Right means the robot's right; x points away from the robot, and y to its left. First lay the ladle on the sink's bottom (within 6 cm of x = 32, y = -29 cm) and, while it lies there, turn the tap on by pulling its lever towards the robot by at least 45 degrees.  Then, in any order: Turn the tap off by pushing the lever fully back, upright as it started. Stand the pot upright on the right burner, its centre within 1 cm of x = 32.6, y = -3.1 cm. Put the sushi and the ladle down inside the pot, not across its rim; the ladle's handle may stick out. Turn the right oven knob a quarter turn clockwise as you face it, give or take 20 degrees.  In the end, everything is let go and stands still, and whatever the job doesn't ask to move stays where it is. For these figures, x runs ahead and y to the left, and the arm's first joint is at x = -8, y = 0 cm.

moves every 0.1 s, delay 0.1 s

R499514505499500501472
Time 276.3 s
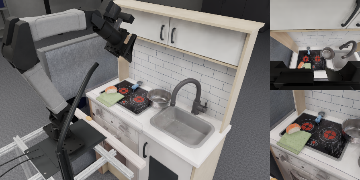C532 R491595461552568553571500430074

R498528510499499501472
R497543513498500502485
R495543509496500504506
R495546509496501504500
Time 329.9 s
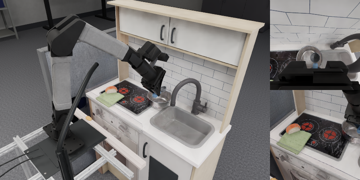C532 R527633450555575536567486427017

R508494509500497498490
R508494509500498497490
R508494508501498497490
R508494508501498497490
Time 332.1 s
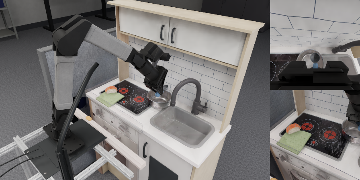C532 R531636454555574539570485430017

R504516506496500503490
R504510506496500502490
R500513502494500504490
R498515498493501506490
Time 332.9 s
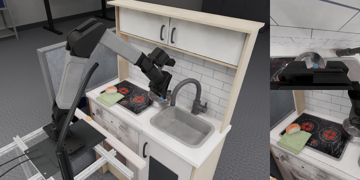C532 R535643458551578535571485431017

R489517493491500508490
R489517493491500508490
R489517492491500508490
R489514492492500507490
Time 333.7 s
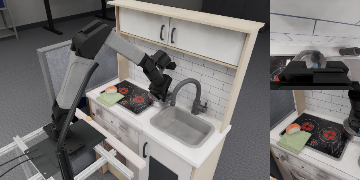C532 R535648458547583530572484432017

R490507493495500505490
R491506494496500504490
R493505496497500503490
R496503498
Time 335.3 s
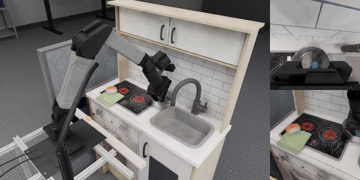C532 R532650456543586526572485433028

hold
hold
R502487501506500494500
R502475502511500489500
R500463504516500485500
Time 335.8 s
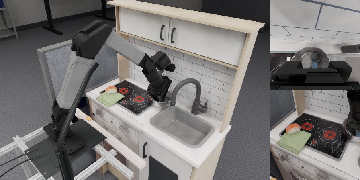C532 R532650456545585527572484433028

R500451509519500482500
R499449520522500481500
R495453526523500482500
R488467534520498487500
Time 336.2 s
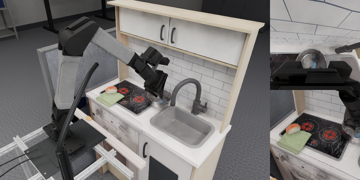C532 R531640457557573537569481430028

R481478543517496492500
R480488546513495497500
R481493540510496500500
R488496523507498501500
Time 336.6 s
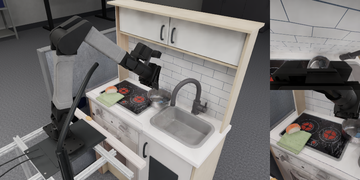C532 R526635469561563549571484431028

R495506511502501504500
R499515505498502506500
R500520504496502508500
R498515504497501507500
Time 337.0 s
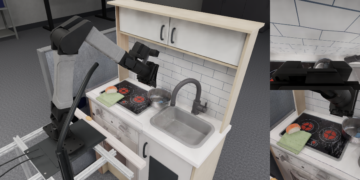C532 R525637473559563551572487432028

R496513501497501506500
R496511500498501505500
R496513500497501505500
R496514500497501505500
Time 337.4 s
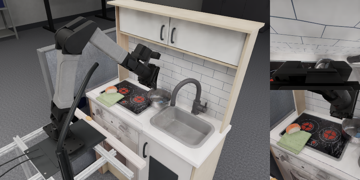C532 R525640473557565549573487433028

R497513501498501505500
R497512501498501504500
R498510501498501504500
R498506501499501503500
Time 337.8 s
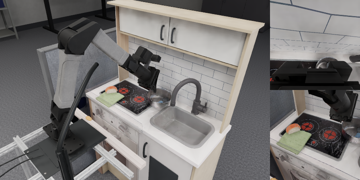C532 R525644473555568548573488433028

R498503501499501503500
R499501501
R499501502
R498502501
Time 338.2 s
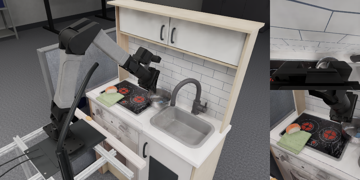C532 R525644473555568548573488433028

R497504500499501503500
R496505499
R497504498
R498502499
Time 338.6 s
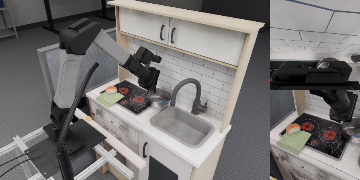C532 R524645474554570547573489433028

hold
R501498500
R501498501
R501498501
R501498500
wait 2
R501499500500500499471
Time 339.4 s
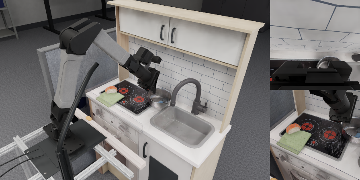C532 R524645473554570547573489432028

R501499500500500499471
R501499500500500499486
R500499501501500499495
R500499501501500499495
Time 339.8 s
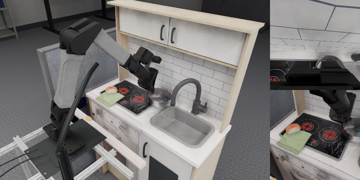C532 R524645473554570546573489432004

R500499501501500499495
hold
hold
hold
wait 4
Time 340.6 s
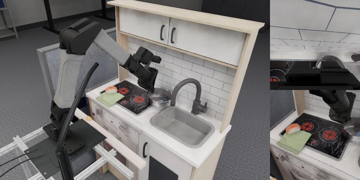C532 R524645474554570547573489432004

hold
hold
hold
hold
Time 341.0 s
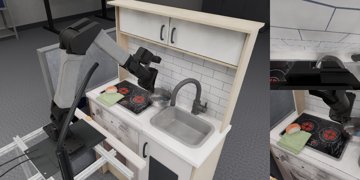C532 R524645474555569547573489432004

R498491499
R496482500
R483482504
R469481508
R458486511
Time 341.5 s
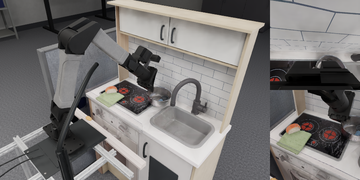C532 R522643475555569547573489432004

R453494509
R465499502498502502495
R472499499498503502495
R478497498498504501495
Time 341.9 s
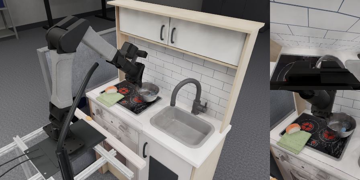C532 R508641480553569550575489435004

R478496499498504500495
R479496500498503500495
R484497498498503501495
R492500495498503501495
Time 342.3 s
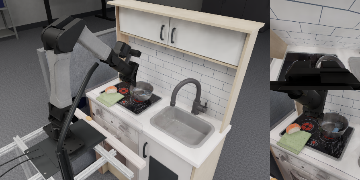C532 R501641482554569549574489434004

R496503493498503501495
R497504493498502501495
R497504494
R499504497
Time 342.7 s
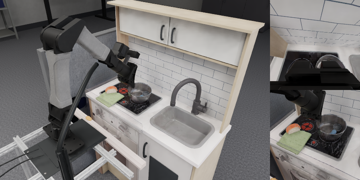C532 R500643481554570547573489433004

R500503498
R501504500
R502505501
R502504502
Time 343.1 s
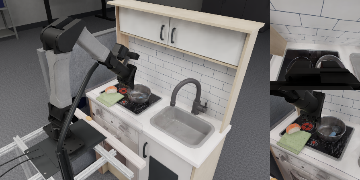C532 R499644480554570547573489433004

R502504501
R502504501
R501504500
R501505500
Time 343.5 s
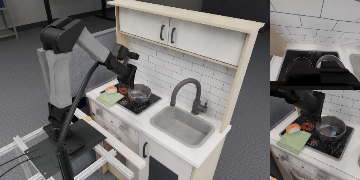C532 R499644481554569548573489433004

R501505500
R501505500
R500504500
R500503500
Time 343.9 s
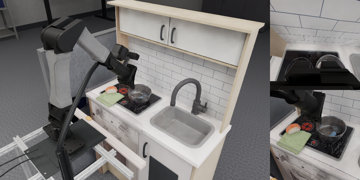C532 R500644481555569547573488432004

R499502499
R499502499
R499502499
R499502499
R499502499
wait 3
R499501500499500501521
R499501500500500501521
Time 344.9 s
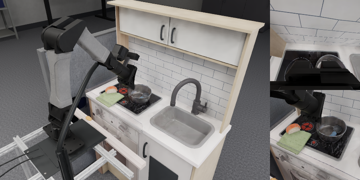C532 R500645481555569547573488432005

R499501500500500500519
R500498500
R500497500
R500497500
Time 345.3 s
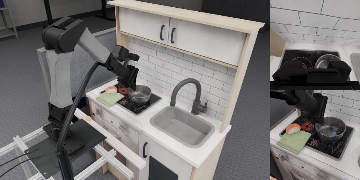C532 R500646481555570546573488432026

R499482500
R498467500
R490456502500503501500
R484446507502506502500
R475458509502513504500
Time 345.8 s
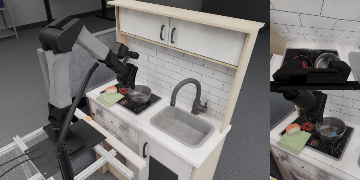C532 R498641480553572545572489432026

R469478503499519508500
R466496496496524512500
R467503492495527513500
R469505494495529513500
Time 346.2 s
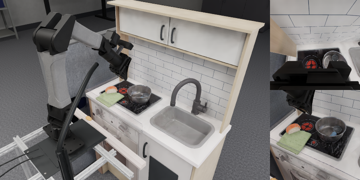C532 R488633485553575539564495423026

R469508495495530513500
R470508494495528512500
R474506493496525511500
R479503493496522509500
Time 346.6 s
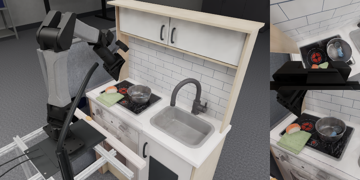C532 R477635487550583524544500410026

R488501494497516505500
R490500497497513503500
R491500498498511503500
R492499500498510502500
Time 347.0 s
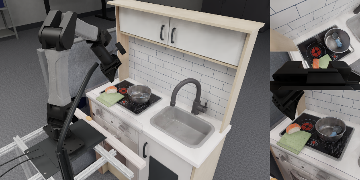C532 R472636485547587514529500404026

R492498501499509502500
R492498501499509502500
R492499501499508502500
R493499502499507502500
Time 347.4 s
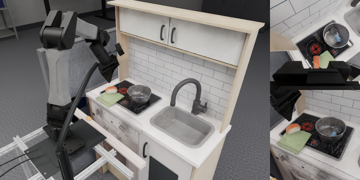C532 R469636486545589510521500402026

R496499502499505501500
R498498502499503500500
R500497502
R500497502
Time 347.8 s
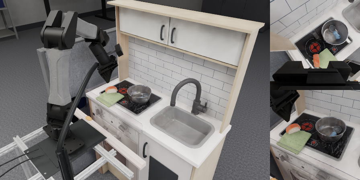C532 R468637485544590506516499401026

R501497503
R501497503
R501498503
R501499501
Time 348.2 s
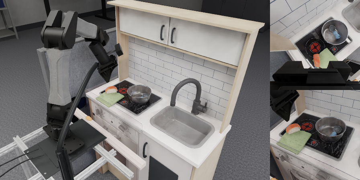C532 R467636486544590506516499401026

hold
hold
hold
hold
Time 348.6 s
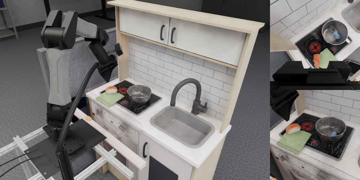C532 R468636486544589506516499401026

hold
R507509498500493500533
R512516496500487500533
R513518496500486500521
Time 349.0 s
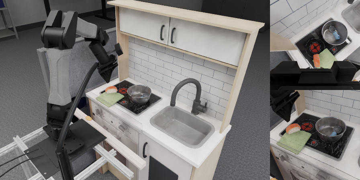C532 R468637486545589506518498402049

R510522497501489501500
R507519502503493502500
R504519505504495502500
R502517504504496502500
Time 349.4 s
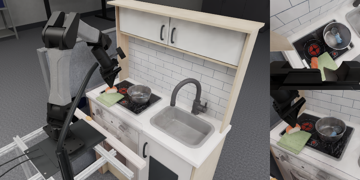C532 R471641484545589508526496403060

R501518502503497503500
R500517501502497503500
R501518501502498503500
R500518500502498503500
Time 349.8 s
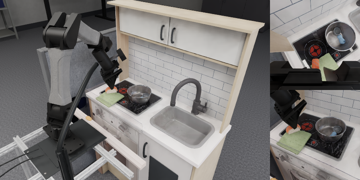C532 R472644485545589510527497404060

R500519500502498503500
R500517499502498503500
R500514500502498503500
R500511499502498503500
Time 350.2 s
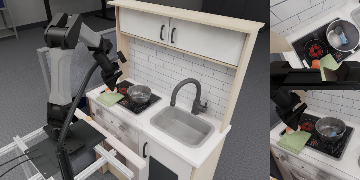C532 R472647485545589510527497404060

R499510499501498503500
R499509499501498503500
R499509498501498503500
R499508498501498503500
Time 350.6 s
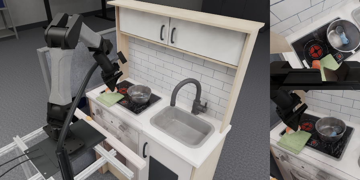C532 R472647485545589510527497404060

R499507498501498502500
R499505499
R499502501
R500500502
